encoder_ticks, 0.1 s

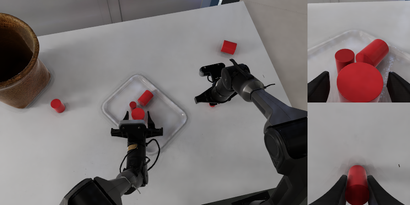R joints 6 113 -68 2 46 -2, 375 -276 40, 9 1 -100, 7 -100 0, 23. L joints -60 129 -55 -54 -56 10, 374 -7 44, 92 -18 -34, -20 -98 0, 67. Camera 83 -1 901, 35 -7 -93, -20 -98 0
2114,3330,1269,2068,2573,2023,23,1371,3514,1424,1439,1408,2159,67

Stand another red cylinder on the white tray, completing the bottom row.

2114,3330,1269,2068,2573,2023,0,1371,3514,1424,1439,1408,2159,71
